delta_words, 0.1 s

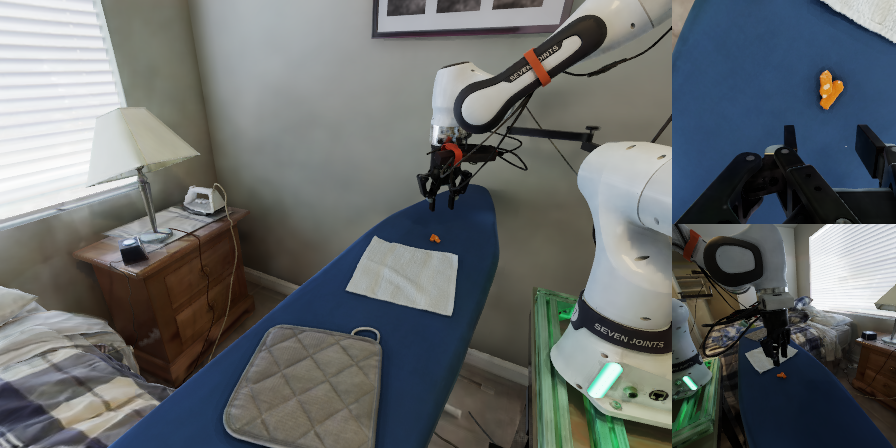R 281 350 842, 4 100 2, -99 4 -12, 48. Camera 434, 0 43 90, 100 1 0

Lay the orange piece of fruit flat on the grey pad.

R left 10 down 10 near 15 tipnear 1 ccw 3 tipleft 2
